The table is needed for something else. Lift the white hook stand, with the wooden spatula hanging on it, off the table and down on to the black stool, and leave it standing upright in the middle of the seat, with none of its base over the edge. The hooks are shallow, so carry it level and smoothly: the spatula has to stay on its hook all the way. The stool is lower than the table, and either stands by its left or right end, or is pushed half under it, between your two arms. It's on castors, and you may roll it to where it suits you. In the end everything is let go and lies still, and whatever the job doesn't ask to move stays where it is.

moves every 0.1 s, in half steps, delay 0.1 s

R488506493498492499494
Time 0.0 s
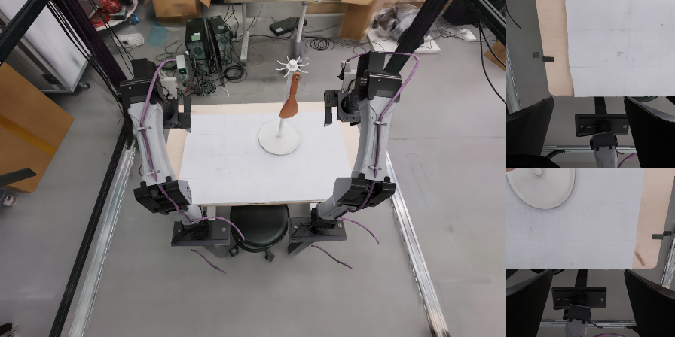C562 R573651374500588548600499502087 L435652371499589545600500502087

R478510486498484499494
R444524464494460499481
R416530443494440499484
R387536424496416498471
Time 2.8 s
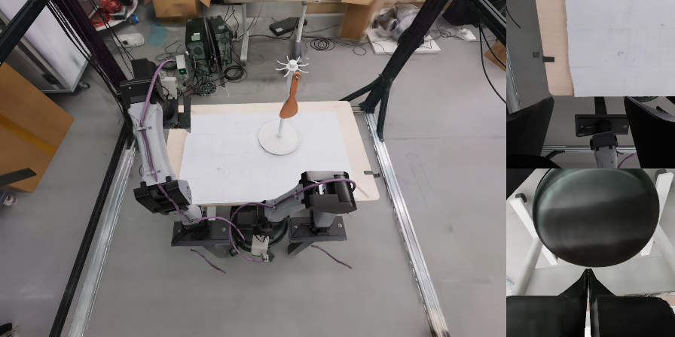C562 R511747311497600500401497512000 L435652371499589545600500502087

R522640501502490490500
R522630501502490490500
R522622501501492492500
R513588499502492496500
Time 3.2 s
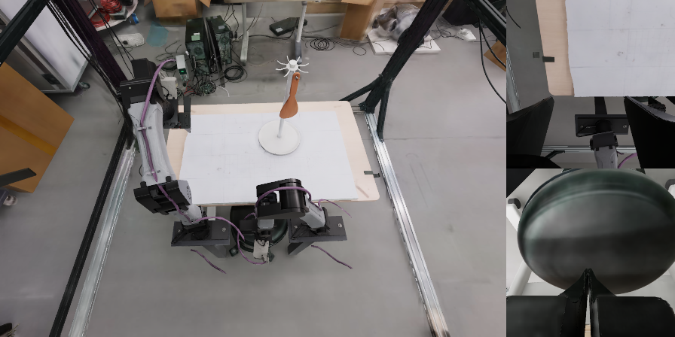C562 R514770311500600500400500509000 L435652371499589545600500502087

R503562499501494498500
R494540499
R491534500
R496526500
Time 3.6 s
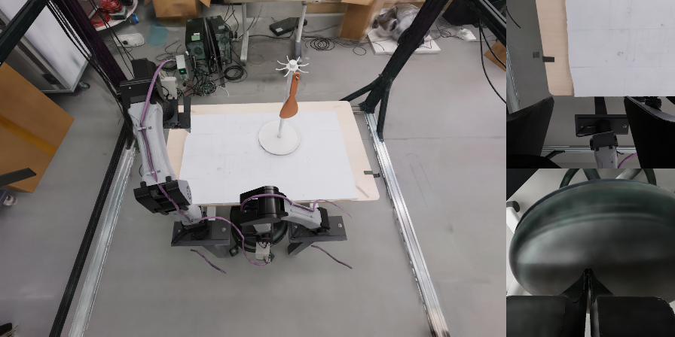C562 R514779311501600500400501507000 L435652371499589545600500502087

R498524499
R496514498
R496512498
R496510498
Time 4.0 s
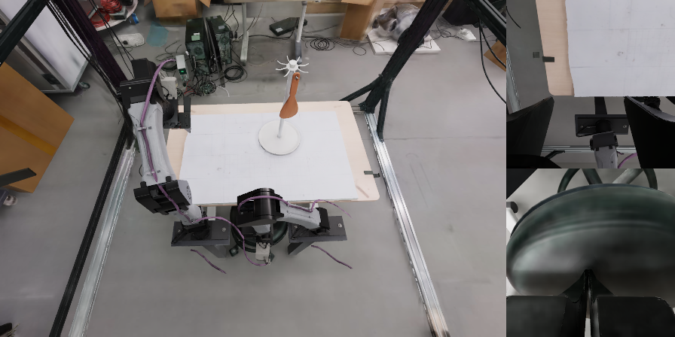C562 R515781312501600501400501507000 L435652371499589545600500502087

R496508498
R496508498
R496508498
R496506498
R496506498
R496506498
R496506498
R496506498
R496506498
R496506498
R496514498
R496520498
R496520498
R496520498
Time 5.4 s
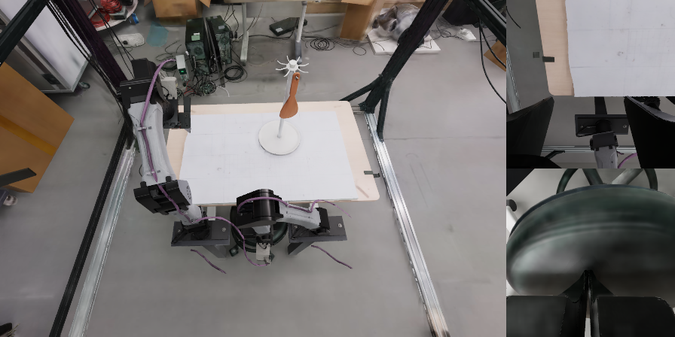C562 R514781312501600503400500505000 L435652371499589545600500502087

R495518496
R496518494
R497518492494500499500
R498518490492500499500
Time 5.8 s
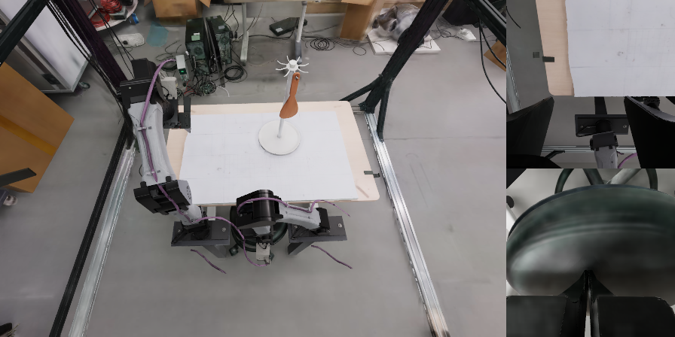C562 R514781312500600505400500505000 L435652371499589545600500502087

R498518490492500499500
R498518490492500499500
R498518490492500499500
R498518490492500499500
R498518490492500499500
R498518490492500499500
R498518490492500499500
R500520489492500499500
R502520486492500499500
R508522482492500499500
R512524477492500499500
R515524461490502498500
R515524445488502497500
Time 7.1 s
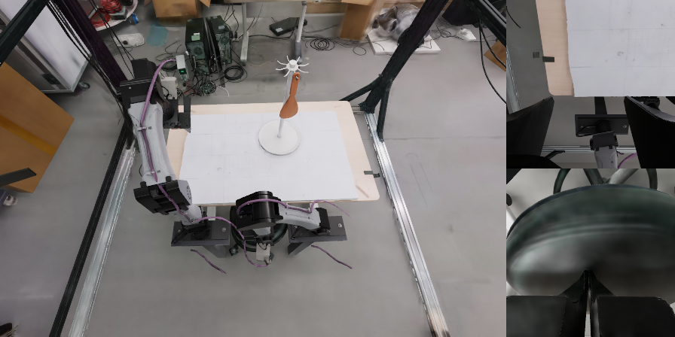C562 R514781312499600510400499504000 L435652371499589545600500502087

R516524419484504497500
R516524393477504497500
R516524363469506495500
R517526346464508493500
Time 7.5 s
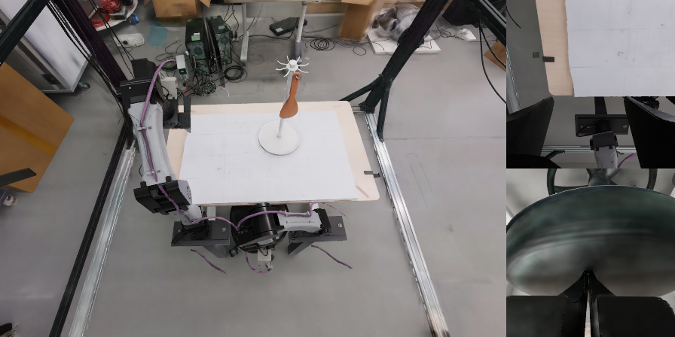C562 R514781307496598518400496500000 L435652371499589545600500502087

R518526340463512490500
R518524338463514490500
R518524340463514490500
R518524338461514489500
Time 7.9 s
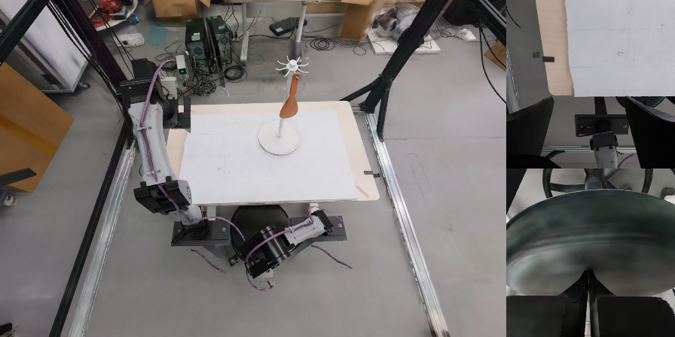C562 R514782290494598519400494499000 L435652371499589545600500502087

R517526335462514488500
R517526335463514486500
R520526334465514485500
R524526336465512485500
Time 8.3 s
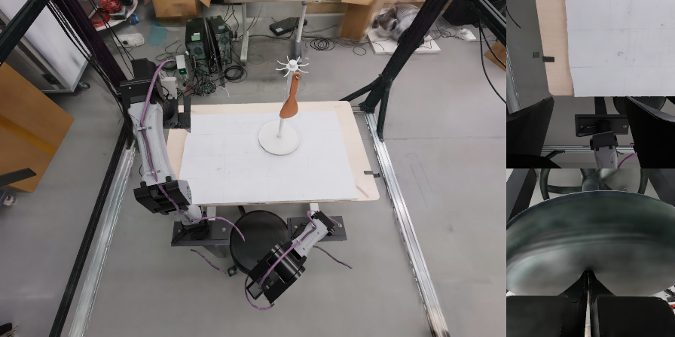C562 R513782271492598516400492500000 L435652371499589545600500502087

R526526341468512484500
R531528345469510482500
R533528351472510479500
R536528358477510479500
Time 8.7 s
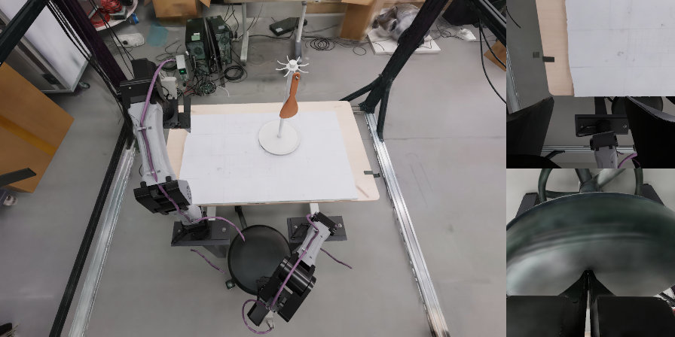C562 R511782253491599512400491501000 L435652371499589545600500502087

R540530365478508480500
R542530370480508480500
R543530377482508481500
R541532381486508481500
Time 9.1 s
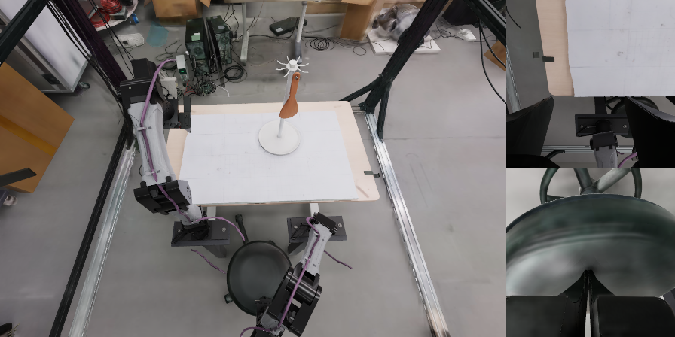C562 R511782234492599508400491503000 L435652371499589545600500502087

R541532391488506482500
R541532400488506482500
R540534419490506483500
R539534436492506483500
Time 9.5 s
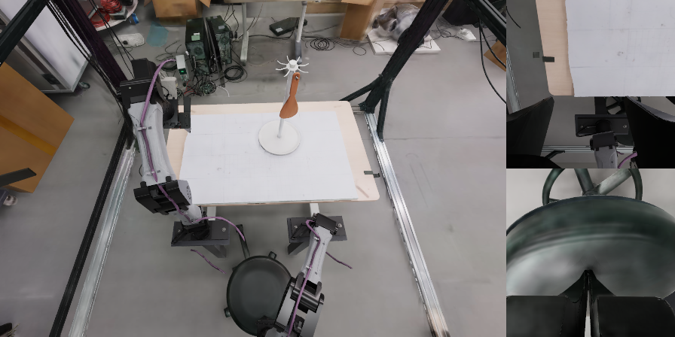C562 R511782217493600505400493503000 L435652371499589545600500502087

R537534461496506485500
R537536481497504486500
R536536498500504485500
R534536508502504486500
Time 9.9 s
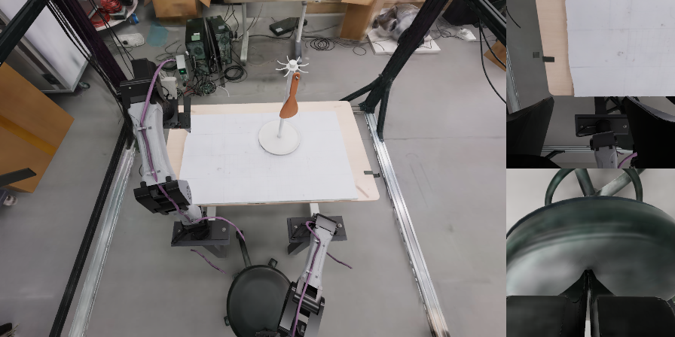C562 R511782210494600501400494504000 L435652371499589545600500502087

R535536511504504486500
R534536513502504486500
R534536513501504487500
R534536513501504487500
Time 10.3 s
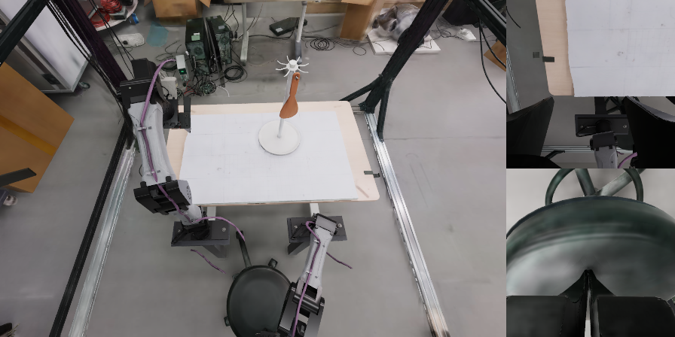C562 R512782210495600502400495504000 L435652371499589545600500502087

R534536513502504486500
R534536513502504486500
R534536513501504487500
R535536511501504487500
R534536513501504487500
R534536513501504487500
R534536513502504486500
R500500500500500500500
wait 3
R502488501499500493500 L508498506504504500500
R502472501499498487500 L517494512507510499500
R507430499497496488500 L543488527518522499494
R509390495491494490500 L569480541528536497494
R517342496486490496500 L596472551537550494490
R522306490480484500500 L608462552543558491493
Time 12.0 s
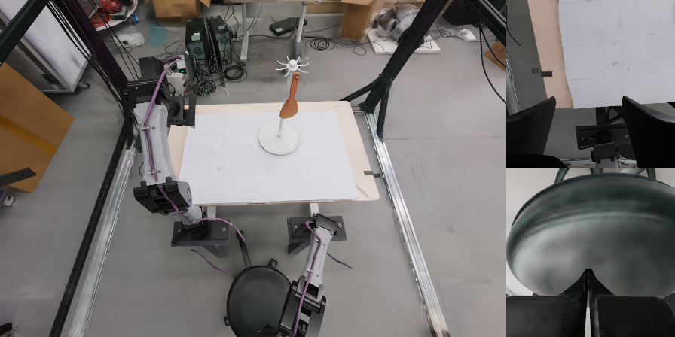C562 R515773214501600505400501501000 L442651379506583556599500489079

R547302503478478501500 L617460551545564487490
R571318518480472500500 L622462551544568484493
R597338534484468497500 L626464551541570481490
R603350539486466496500 L628464547539572476493
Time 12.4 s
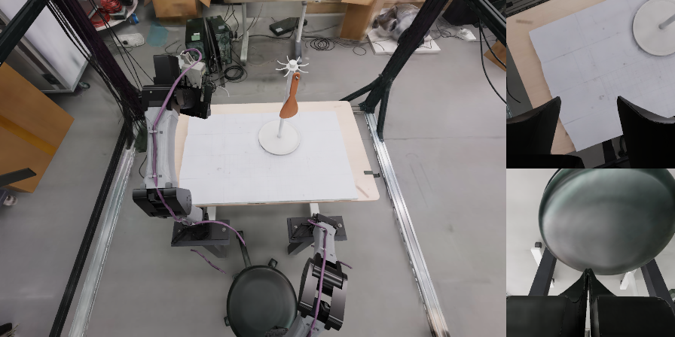C562 R524743218500600498401500490000 L460645391531565570591500459066

R602350542484466497500 L630466546536572472490
R597350542484468497500 L632474547533574469493
R599350543484468497500 L637484547528574466490
R599354543485468495500 L635488540524574465493
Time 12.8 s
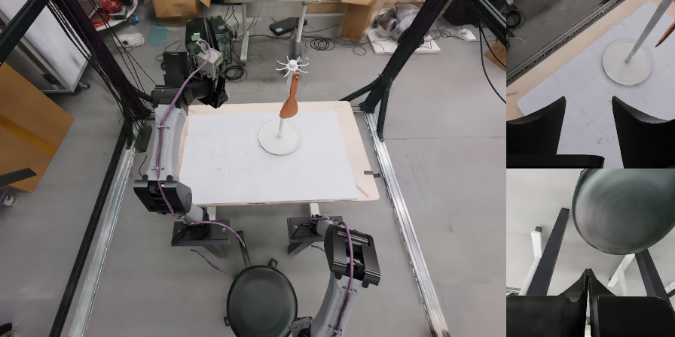C562 R541719227502600494404500472000 L478638403562540567573501432054

R592370540485472495500 L639488532521574461489
R584384537485474495500 L637488525516574459493
R561414525487482494500 L626494511506570461492
R543434512486488496500 L615502502496564463495
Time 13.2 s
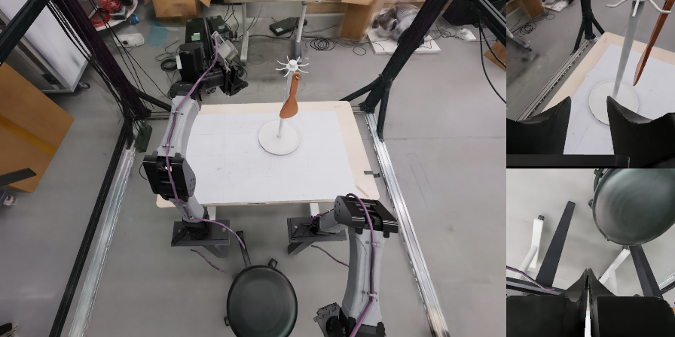C562 R555701235505599491410501457000 L500635415589512543543506410041

R522456499488494497500 L586500492493550471495
R512468497490498498500 L563500482489538480500
R507474494490500498500 L536500477488524488500
R507474494490500498500 L521502481489516495500
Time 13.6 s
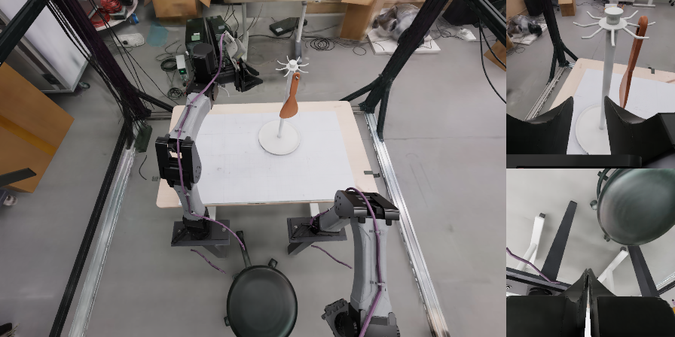C562 R557699235506599491410501456000 L509634415596502529529502404038

R507474494490500498500 L515504487492510499500
R507474494490500498500 L512506492494508499500
R507478494492500499500 L511504494496506498500
R505488498 L511504496498506499500
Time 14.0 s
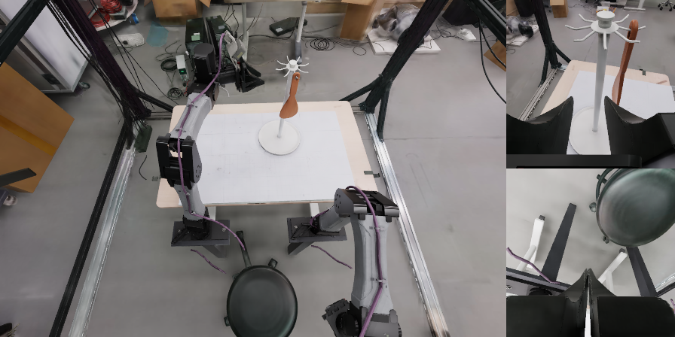C562 R557696234506599487411499455000 L509634413597502526526499403038

R503496499 L508502497
L505500498
L503496499
L500494500
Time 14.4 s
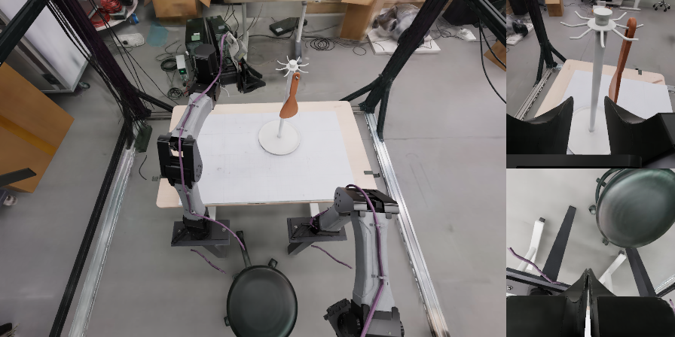C562 R557696234506599486411500455000 L511635413597503524524497403038

L500494500
L499494502
L499496502
L499496502
L500496500
hold
L500496500
L511504500
L520510500
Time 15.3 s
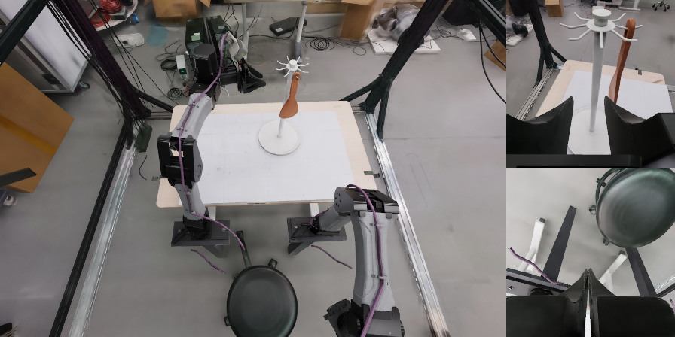C562 R557696234506599486410500455000 L511635413597502524524498403038

L544530500
L562552503
L573572508491494500500
L573586512488492503500
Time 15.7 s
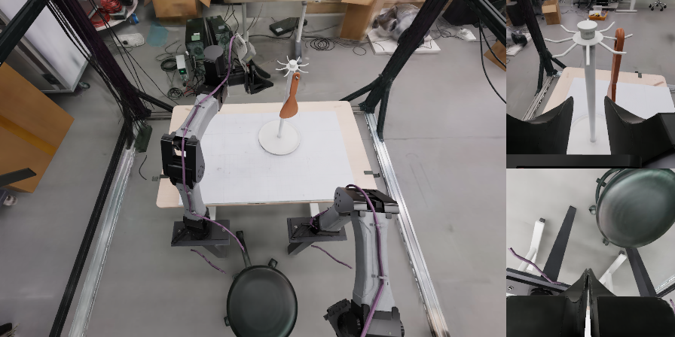C562 R557696234506599486410500455000 L523638411598500519519503402038

L567578521486490503500
L564564524489490504500
L559550526492490503500
L555536528495490502500
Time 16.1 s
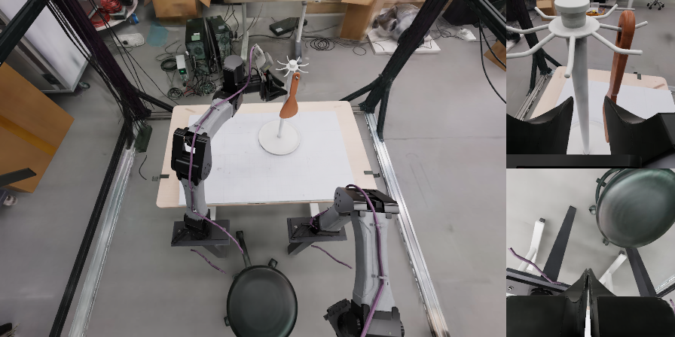C562 R557696234506599486410500455000 L533647412598502520520499402038

L540516524498490499500
L529504519500492500500
L512496516500492500500
L503496514500492500500
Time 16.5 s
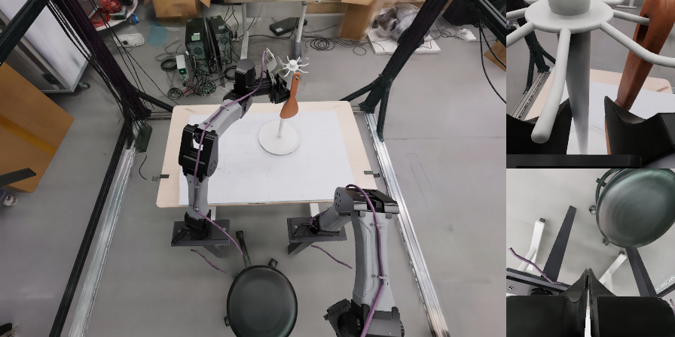C562 R557696234506599486410500455000 L540648414598502521521499402038

L498502510499494502500
L499506508
L499504506
L499504506
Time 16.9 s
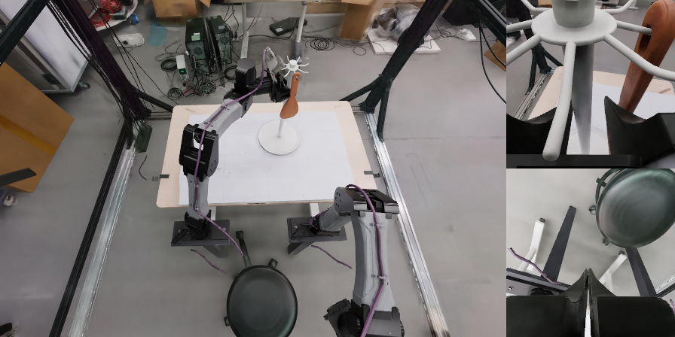C562 R557696234506599486410500455000 L540648415597503522522498403038

L499504506
L500502504
hold
hold
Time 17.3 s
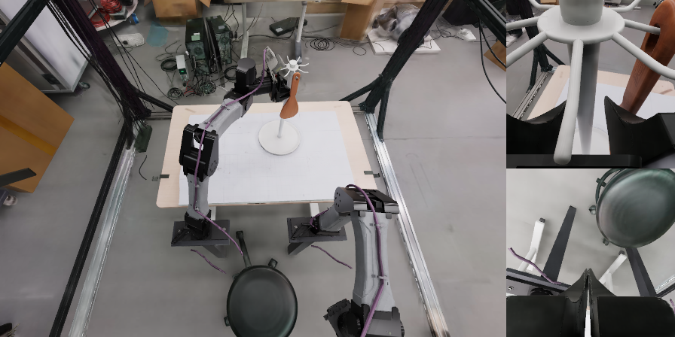C562 R557696234506599486410500455000 L540649415597503524524498403038

hold
hold
L500502500500500500463
L500500500500500500463
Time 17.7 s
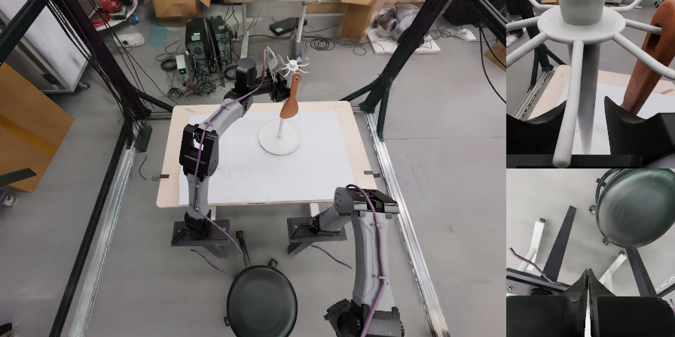C562 R557696234506599486410500455000 L539649416597503524524499403019

L499502497498500499482
L500502496495502498483
L500502496495502498483
L500496496495502498490
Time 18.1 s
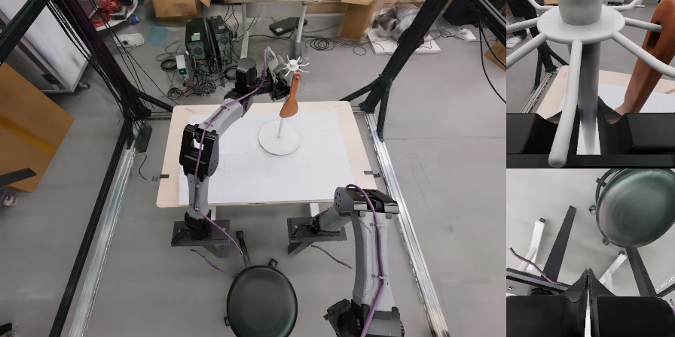C562 R557696234506599486410500455000 L540649416597503525525501403018

L499490497495500498490
L499474497
L499456497
L500436496
L499420493
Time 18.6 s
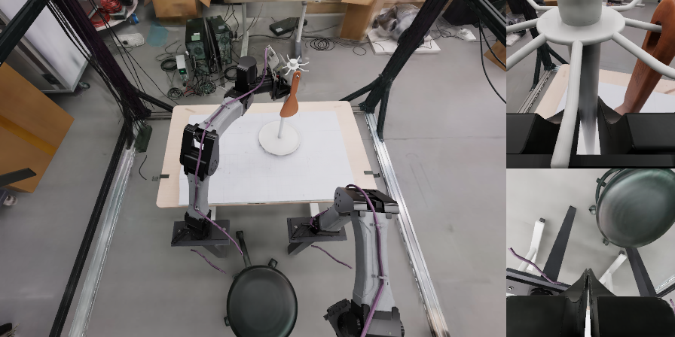C562 R557696234506599486410500455000 L540648417597506525525498403018

L497416492502502495490
L498414490508502492490
L496418489513502490490
L495422487517502492490
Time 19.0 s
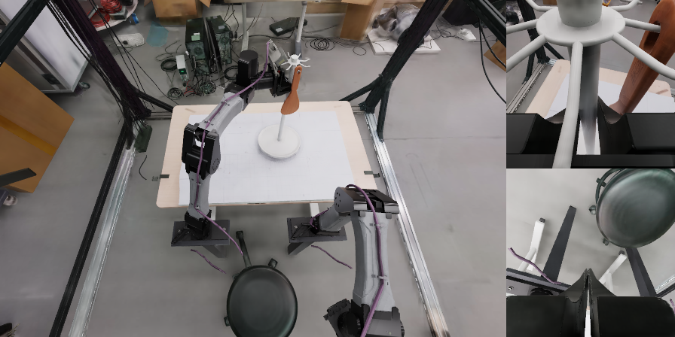C562 R557696234506599486410500455000 L540647418597509524525492404018

L495422487517502492490
L495422487517502490490
L495422487519502491490
L495424487519502491490
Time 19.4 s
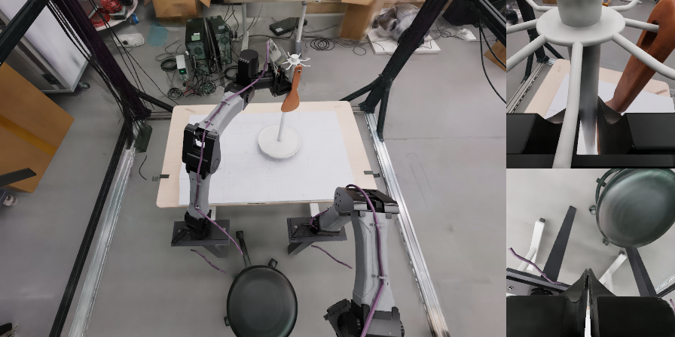C562 R557696234506599486410500455000 L540646418597509524525491404018

L495426487519502491490
L495436487517502492490
L493450486513500495490
L493464486508500497490
